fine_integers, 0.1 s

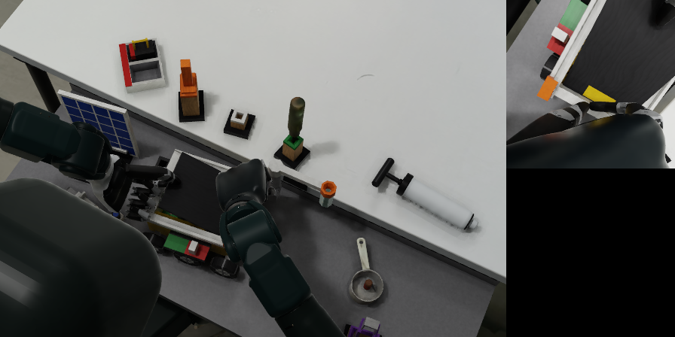R 423 37 61, -7 15 -99, 76 65 4, 0, tips -24 106 163, -33 132 192, -35 84 132, -58 91 125, -76 101 110. L 418 148 69, 69 -62 -37, -10 43 -90, 5, tips 36 90 175, 44 134 191, 45 88 133, 67 94 123, 84 103 107. Camera 14 -225 1214, 38 21 -90, 49 -87 0
42291,3727,6069,-12602,-27281,-1628,0,-2450,10552,16313,-3255,13245,19201,-3512,8383,13226,-5782,9122,12479,-7593,10060,11005,41822,14837,6924,-6423,21152,-12750,544,3574,8966,17535,4416,13386,19100,4501,8760,13294,6710,9421,12270,8438,10309,10709

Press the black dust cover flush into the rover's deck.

42060,4505,5854,-12401,-27491,-1259,0,-2449,10552,16313,-3255,13248,19201,-3512,8382,13226,-5782,9122,12479,-7590,10060,11001,41824,14831,6940,-6423,21152,-12750,0,3571,8966,17535,4416,13375,19098,4495,8760,13283,6710,9421,12269,8437,10309,10709
